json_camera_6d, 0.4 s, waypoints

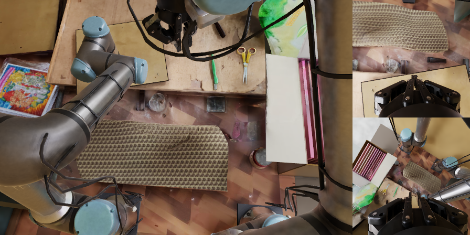R 12 -147 474, 4 32 95, -89 44 -11, 18. L -232 -152 1027, 5 40 92, -100 -1 6, 4. Camera 976, -4 -32 -95
{"right": {"position": [0.012, -0.147, 0.474], "rotation": [0.452, 0.838, -0.306, -0.891, 0.441, -0.108], "gripper": 0.018}, "left": {"position": [-0.232, -0.152, 1.027], "rotation": [-0.033, 0.918, -0.396, -0.998, -0.011, 0.058], "gripper": 0.004}}

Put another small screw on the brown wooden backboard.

{"right": {"position": [0.012, -0.147, 0.474], "rotation": [0.452, 0.838, -0.307, -0.891, 0.441, -0.108], "gripper": 0.018}, "left": {"position": [-0.375, -0.143, 1.027], "rotation": [0.270, 0.877, -0.397, -0.960, 0.277, -0.040], "gripper": 0.000}}
